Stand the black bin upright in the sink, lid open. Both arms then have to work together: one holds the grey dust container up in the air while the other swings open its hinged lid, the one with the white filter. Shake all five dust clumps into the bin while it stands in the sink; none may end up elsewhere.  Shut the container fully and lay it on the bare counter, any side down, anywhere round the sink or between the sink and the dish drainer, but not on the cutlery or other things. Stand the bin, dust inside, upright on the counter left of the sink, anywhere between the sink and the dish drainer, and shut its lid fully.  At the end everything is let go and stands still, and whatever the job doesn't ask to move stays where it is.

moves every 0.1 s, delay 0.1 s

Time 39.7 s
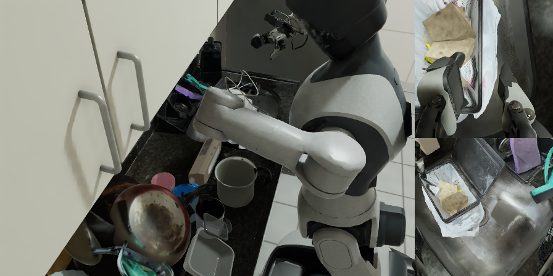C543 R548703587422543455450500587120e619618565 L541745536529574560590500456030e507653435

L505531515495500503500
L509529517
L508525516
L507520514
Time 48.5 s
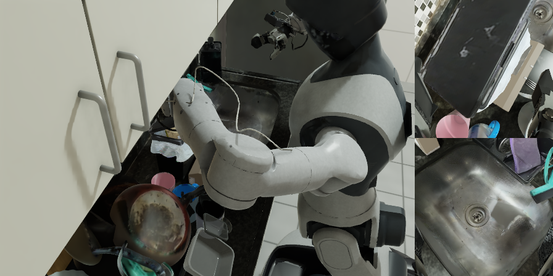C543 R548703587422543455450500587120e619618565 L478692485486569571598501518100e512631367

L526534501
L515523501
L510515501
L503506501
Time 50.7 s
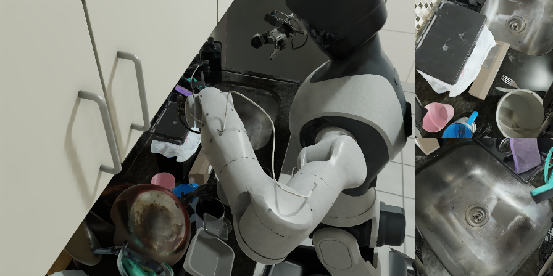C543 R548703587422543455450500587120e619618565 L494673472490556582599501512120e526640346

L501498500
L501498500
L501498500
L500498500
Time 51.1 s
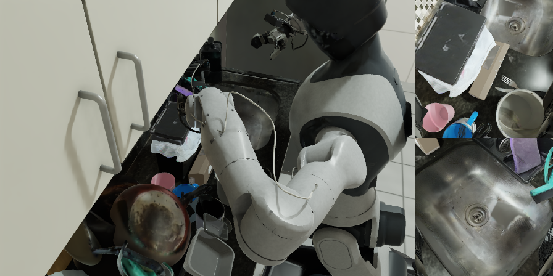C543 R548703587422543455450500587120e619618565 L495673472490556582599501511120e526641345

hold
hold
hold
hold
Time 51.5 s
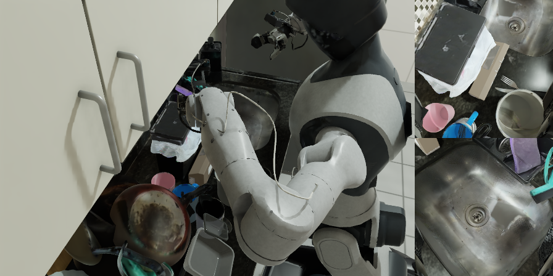C543 R548703587422543455450500587120e619618565 L495673472490556582599501511120e526641345

hold
hold
hold
hold
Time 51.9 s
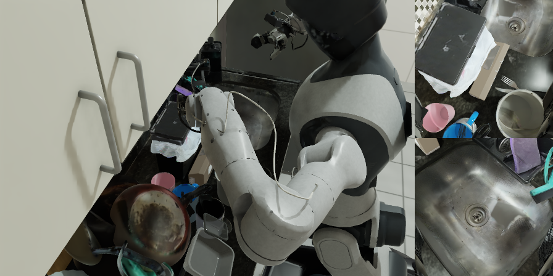C543 R548703587422543455450500587120e619618565 L495673472490556582599501512120e526641345

done
